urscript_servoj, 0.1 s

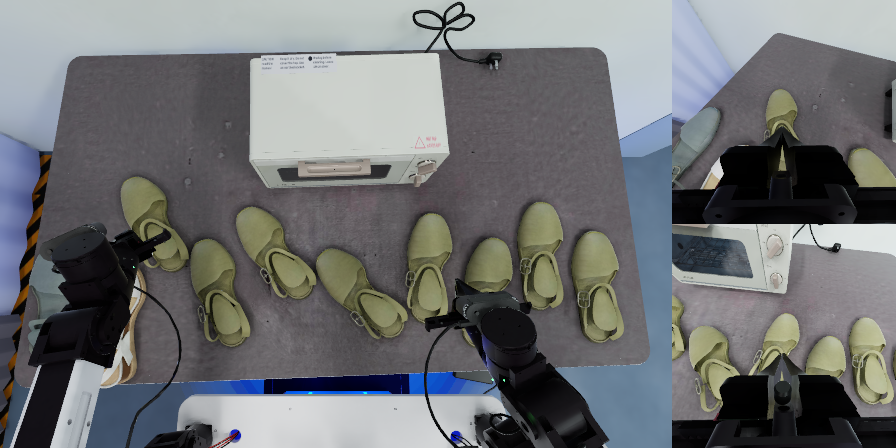R joints 23 62 44 -31 11 12, 294 -214 139, 67 8 -74, 12 -99 -1, 0. L joints 7 86 62 -23 -15 -12, 403 390 143, 63 32 -71, 43 -90 -2, 0. Camera 298 14 761, 18 -1 -98, -3 -100 1
servoj([0.4088, 1.0832, 0.7758, -0.5379, 0.1976, 0.2015]) # right
rq_move(255) # right
servoj([0.1136, 1.4966, 1.0899, -0.4026, -0.2560, -0.2176]) # left
rq_move(255) # left

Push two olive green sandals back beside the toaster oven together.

servoj([0.4137, 1.1070, 0.7233, -0.4411, 0.1973, 0.1987]) # right
servoj([0.1067, 1.5477, 1.0570, -0.2951, -0.2898, -0.2565]) # left
